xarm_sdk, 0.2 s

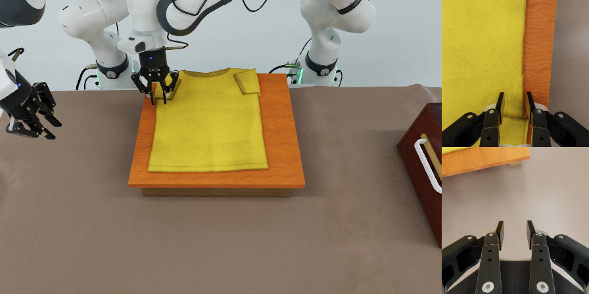R 544 -406 270, -2 25 -97, 98 -20 -8, 34. L 330 -192 142, 31 2 -95, 3 -100 -1, 34. Camera 1051 -40 870, -59 3 -80, 4 100 1
right.set_servo_cartesian([544.4, -406.0, 270.1, -175.5, -13.9, 77.1])
right.set_gripper_position(326)
left.set_servo_cartesian([330.5, -192.1, 142.1, -179.4, -18.3, 1.6])
left.set_gripper_position(325)

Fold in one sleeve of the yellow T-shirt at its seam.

right.set_servo_cartesian([544.3, -406.0, 269.9, -175.5, -13.9, 77.1])
right.set_gripper_position(330)
left.set_servo_cartesian([339.3, -198.3, 133.8, -180.0, -19.8, 1.8])
left.set_gripper_position(330)
